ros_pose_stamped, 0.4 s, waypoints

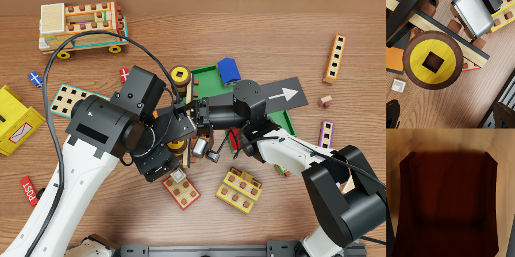R 306 80 194, 0 99 -10, -1 10 99, 28. L 216 100 253, 8 -27 -96, -89 -46 5, 80. Camera 31 40 899, 34 -1 -94, -2 -100 0
right_pose: {position: {x: 0.3063, y: 0.0795, z: 0.1944}, orientation: {x: -0.004, y: 0.742, z: 0.670, w: 0.004}}
right_gripper: {position: 0.0277}
left_pose: {position: {x: 0.2156, y: 0.0999, z: 0.2533}, orientation: {x: 0.849, y: -0.510, z: 0.105, w: 0.093}}
left_gripper: {position: 0.0800}

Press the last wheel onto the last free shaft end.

right_pose: {position: {x: 0.3058, y: 0.0794, z: 0.1942}, orientation: {x: -0.012, y: 0.741, z: 0.672, w: 0.000}}
right_gripper: {position: 0.0000}
left_pose: {position: {x: 0.2289, y: 0.0918, z: 0.2743}, orientation: {x: 0.841, y: -0.509, z: 0.153, w: 0.099}}
left_gripper: {position: 0.0817}
